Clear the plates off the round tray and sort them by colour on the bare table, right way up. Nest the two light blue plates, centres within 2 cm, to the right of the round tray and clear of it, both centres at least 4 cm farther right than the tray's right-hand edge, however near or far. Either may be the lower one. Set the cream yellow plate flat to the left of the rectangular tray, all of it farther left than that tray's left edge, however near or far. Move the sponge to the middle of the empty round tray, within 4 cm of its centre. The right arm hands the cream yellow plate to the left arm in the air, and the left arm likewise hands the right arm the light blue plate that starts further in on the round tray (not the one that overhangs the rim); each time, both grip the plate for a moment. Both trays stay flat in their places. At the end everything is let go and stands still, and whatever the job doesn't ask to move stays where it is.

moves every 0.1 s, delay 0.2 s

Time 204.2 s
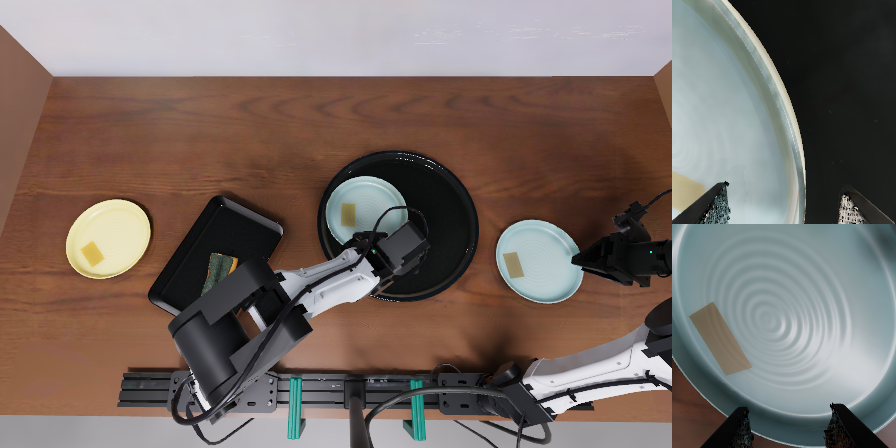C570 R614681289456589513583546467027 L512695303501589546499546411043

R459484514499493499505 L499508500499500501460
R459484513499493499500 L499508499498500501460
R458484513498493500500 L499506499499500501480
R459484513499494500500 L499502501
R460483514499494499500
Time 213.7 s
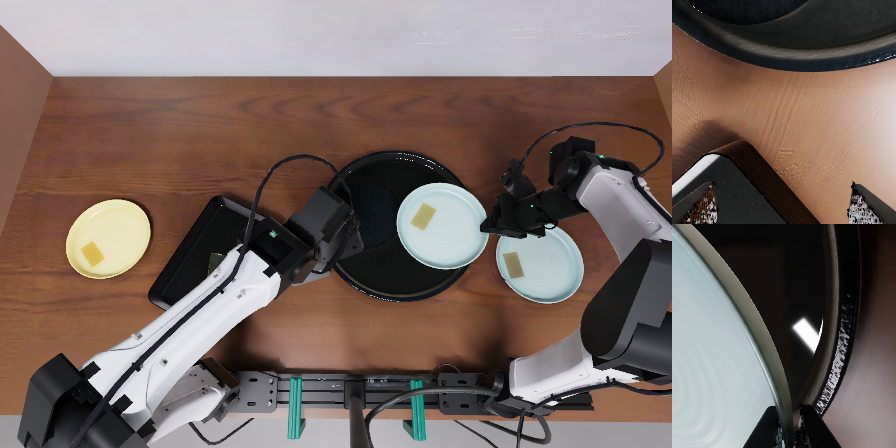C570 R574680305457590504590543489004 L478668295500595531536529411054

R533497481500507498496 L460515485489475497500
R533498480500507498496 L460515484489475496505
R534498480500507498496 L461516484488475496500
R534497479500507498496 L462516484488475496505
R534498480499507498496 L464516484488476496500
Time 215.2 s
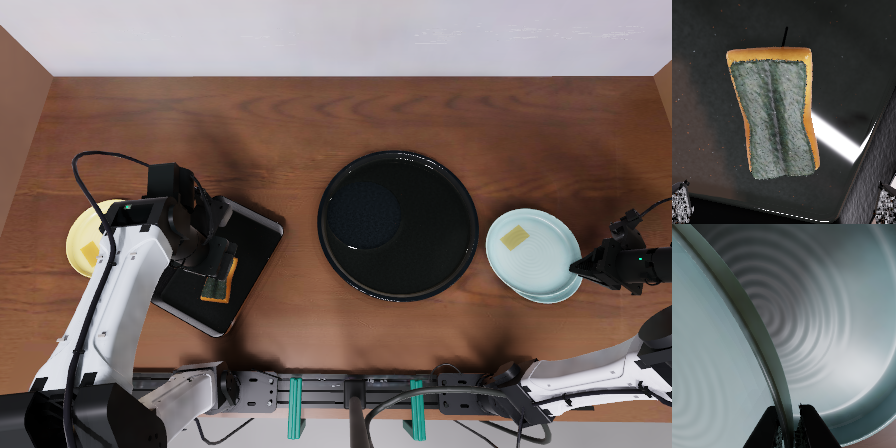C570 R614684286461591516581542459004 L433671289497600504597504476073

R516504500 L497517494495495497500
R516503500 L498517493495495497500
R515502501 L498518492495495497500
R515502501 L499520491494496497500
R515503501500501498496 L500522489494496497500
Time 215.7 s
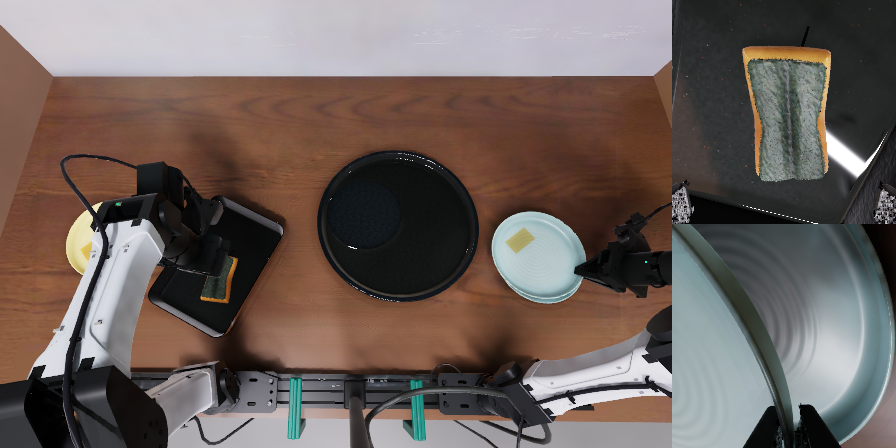C570 R617686285461591516581542459004 L431673290498600504598502481073

R514503500 L501522487493496497500
R512501500 L502520486493497497500
R510499501 L503518486493498497500
R509498502 L504517486493498497500
R508498502 L504517486493498498500
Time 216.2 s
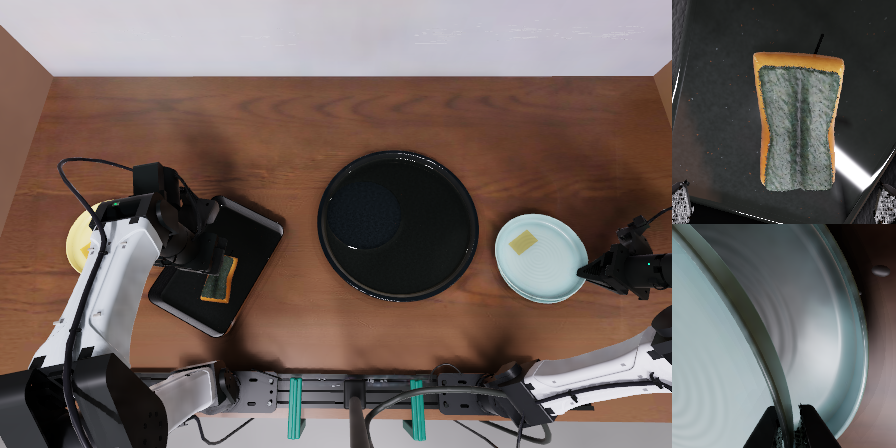C570 R619688285460590516580543458004 L430675291499600504599502484073

R508498502 L504516486493499498500
R506498501 L504516487494499498500
R504499500 L503512490495499498500
L502507495
L501503498
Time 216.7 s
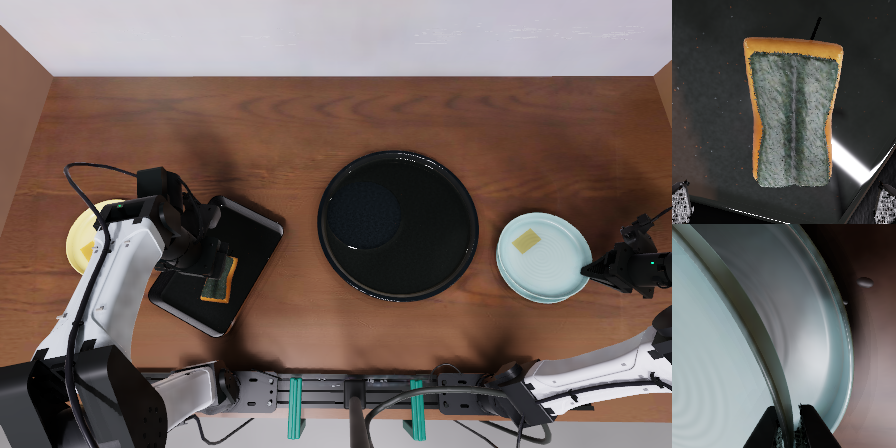C570 R621687285462591516581541459004 L430677288500600499599500485073

L501501499
L500501499
hold
hold
hold
hold
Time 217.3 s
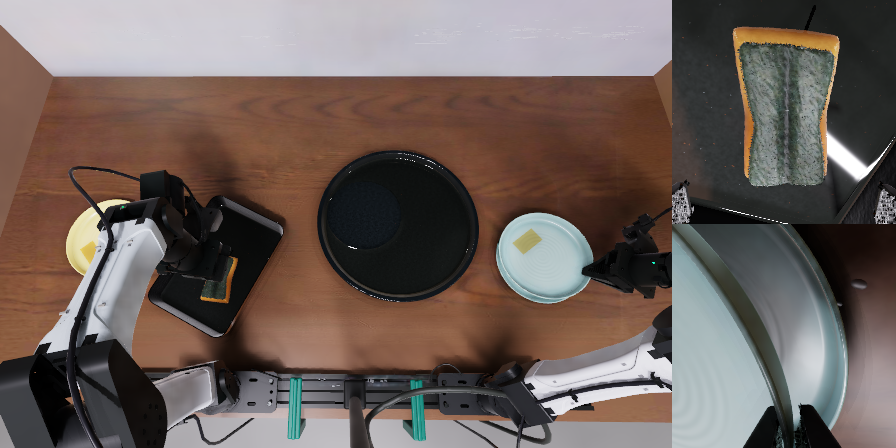C570 R621687285462591516581541458004 L431679287501600498599499486073

R504506500 L500512501
R507511499 L501525501500499500500
R501518495498500502496 L502534497
R492521492497499503496 L503535495
R490517492498499503496 L503532496
R488514492498500503496 L502529497
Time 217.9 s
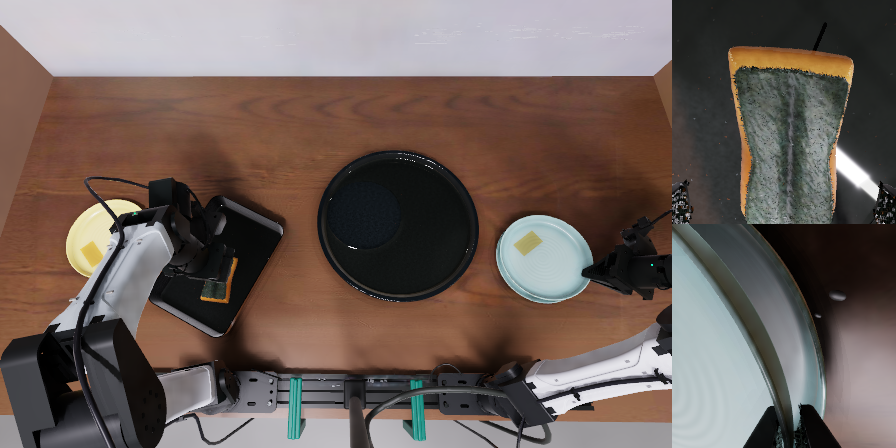C570 R623691285462591516581541458004 L430687288501600499599499487073

R495507496499500502496 L502523497
R501502501500500500496 L502517497
L502509498
L502504499
L502501500
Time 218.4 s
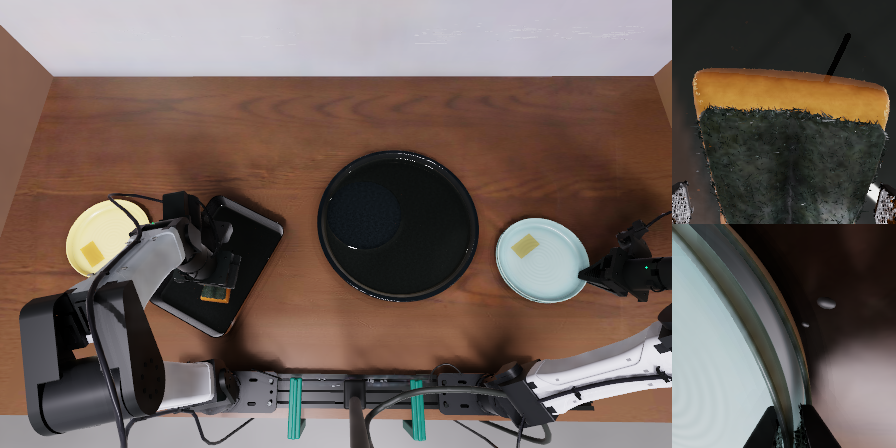C570 R623694285462591516581541458004 L431698287501600498599499487073

hold
R498499499499500500514 L501501500500500500465
R496498498499500501514 L501501500500500500465
R501491501501500499511 L501501499500500500483
R506484504502500496500 L501500499500500500491
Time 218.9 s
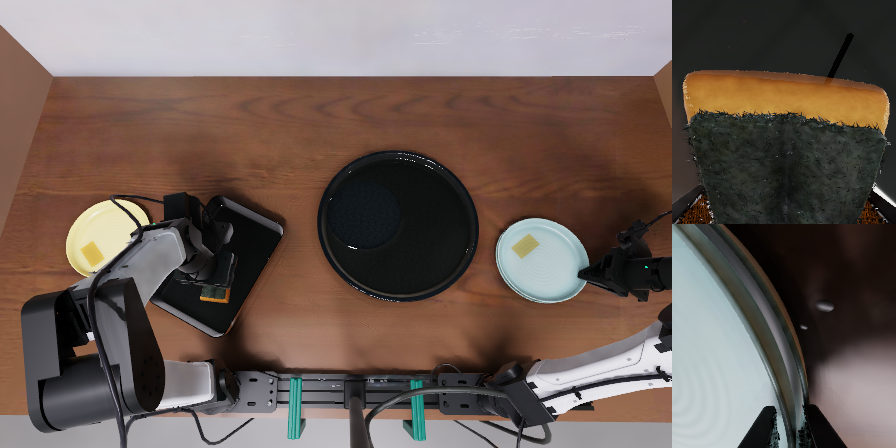C570 R623694285462591516581541458016 L431698287501600498599499487047

R509471501502500496511 L501500499500500500494
R509460497502500497510 L501500499500500500495
R511452496502500496524 L499479506503500501495
R513449495503500495520 L498458512505500501495
R510451496502499495531 L501446515507501501505
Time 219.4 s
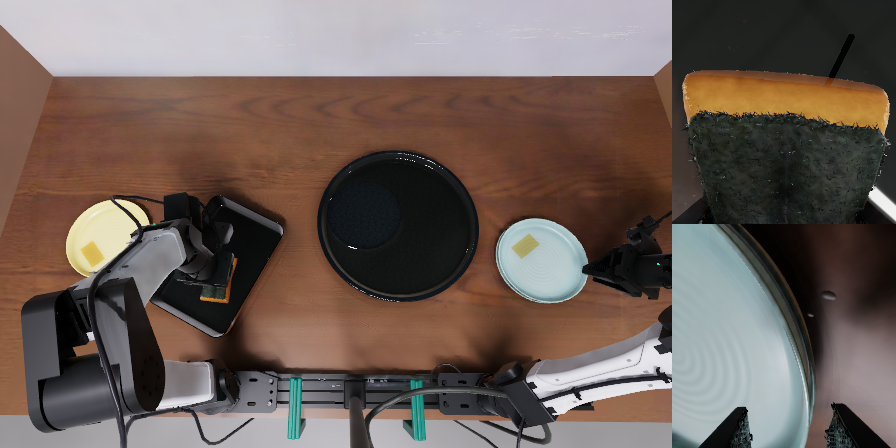C570 R625687285461591516581542458032 L431698287501600498599499488043

R507454495502499496522 L502441525511501502500
R506463495501499497532 L514451523509501501500
R505471494499499499522 L523460522507500501500
R503481495499500499510 L532476524506499500500
R502490496 L536488525505497500500
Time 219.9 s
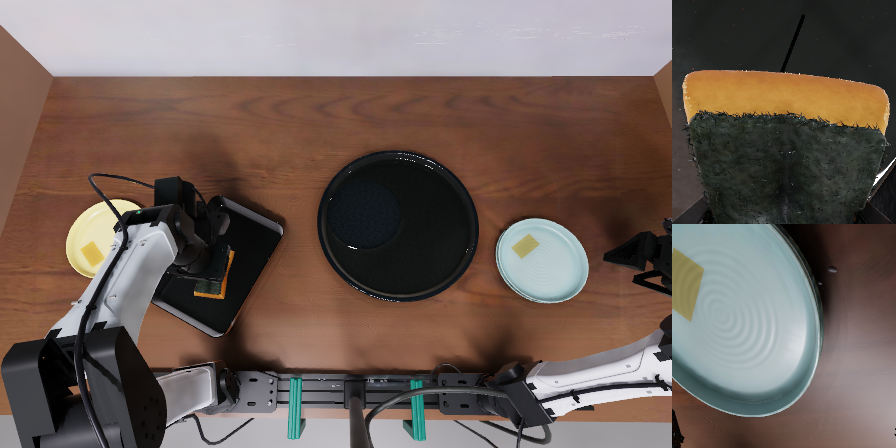C570 R629670284461591516581542458089 L435682288501600498599499485042

R499496496 L525493520503496500500
R499496496 L526495518502495499500
R499496496 L531492521504495499500
R499496496 L540491524505496499500
R499497497 L542492526505496499500
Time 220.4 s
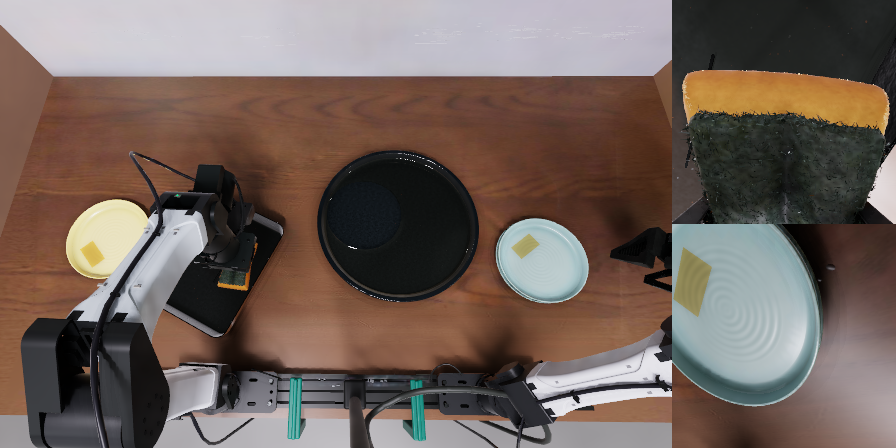C570 R629668284462591517581541458090 L446682292501600497599499486042

R500497498 L543492525505495499500
R499497499 L543493525504495499500
R499497499 L543492524504495499500
R500497500 L543493524504495498500
R500497500 L543493521503495499500
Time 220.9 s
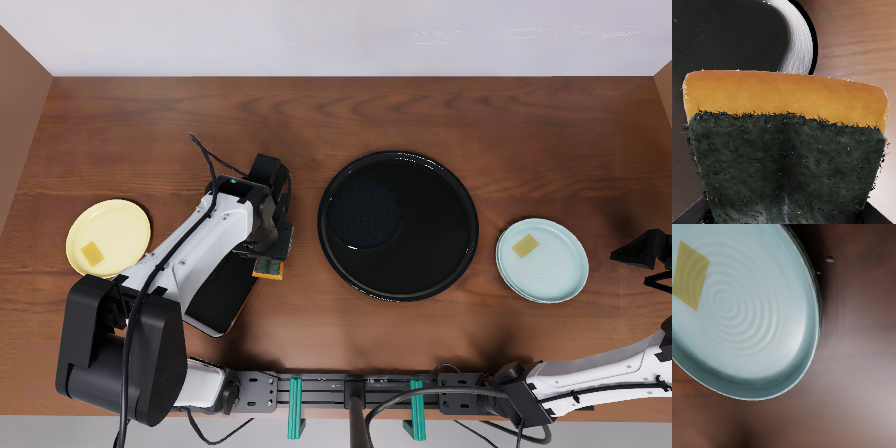C570 R629668283462591515581541458090 L463683297500600498599500487042

R500497500 L542493519502495499500
R500498500 L543493519503496499500
L543493519503496499500
L543493519503496499500
L543493519502496499500
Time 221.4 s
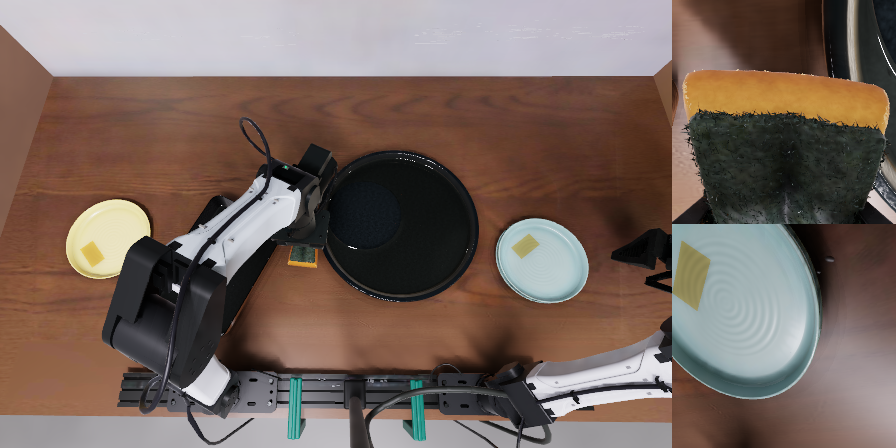C570 R629668283463591516581540458090 L482684303500600499599499489042

L543494519502496499500
L544494519503497499500
L544494518503497499500
L544494518503497499500
L544494518503497499500
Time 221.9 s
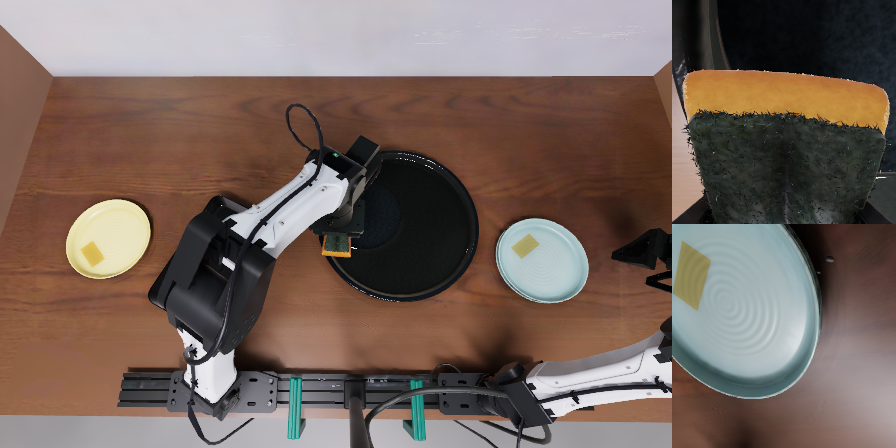C570 R629668283463591516581540458090 L497685308500600499600500492042

L544494518502497499500
L543494517502497499500
L544495518503497498500
L542499517503498498500
L541502515503498498500
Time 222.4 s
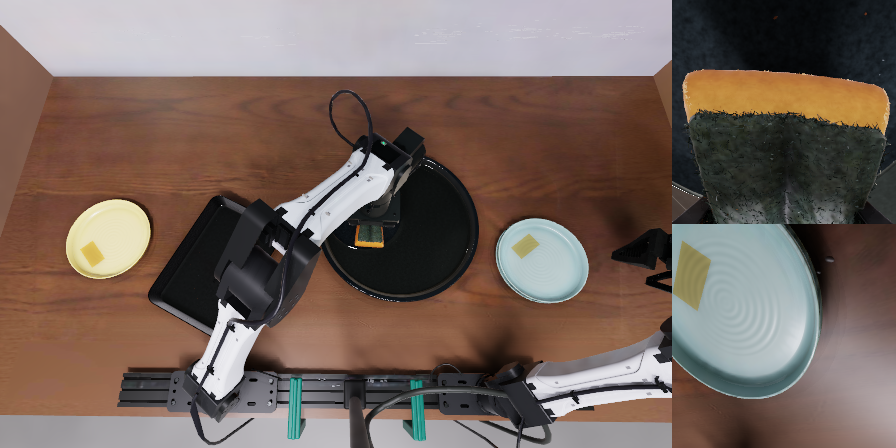C570 R629668283463591516581540458090 L515686314500600498600500494042

L535511514503498498500
L530518513503499498500
L516522507501499500500
L505525501500499502500
L501514503
